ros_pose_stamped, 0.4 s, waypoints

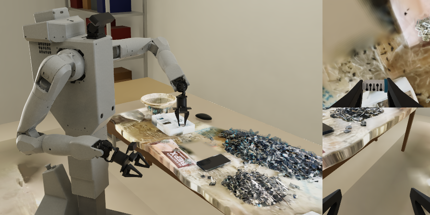R 444 -239 42, 94 3 -35, 3 -100 -2, 89. L 475 227 95, 10 -21 -97, -92 -40 -1, 30. Base. Camera 1045 -1594 886, -33 88 -34, 93 36 0
right_pose: {position: {x: 0.4443, y: -0.2393, z: 0.0421}, orientation: {x: -0.822, y: -0.005, z: -0.569, w: 0.015}}
right_gripper: {position: 0.0889}
left_pose: {position: {x: 0.4754, y: 0.2268, z: 0.0949}, orientation: {x: 0.830, y: -0.545, z: 0.099, w: 0.061}}
left_gripper: {position: 0.0303}
base: {forward: 0.0000, left: 0.0000, turn_left: 0.000}

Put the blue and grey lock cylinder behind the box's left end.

right_pose: {position: {x: 0.4449, y: -0.2418, z: 0.0482}, orientation: {x: -0.821, y: -0.005, z: -0.571, w: 0.012}}
left_pose: {position: {x: 0.4603, y: 0.2814, z: 0.0951}, orientation: {x: 0.851, y: -0.516, z: 0.082, w: 0.047}}
left_gripper: {position: 0.0000}
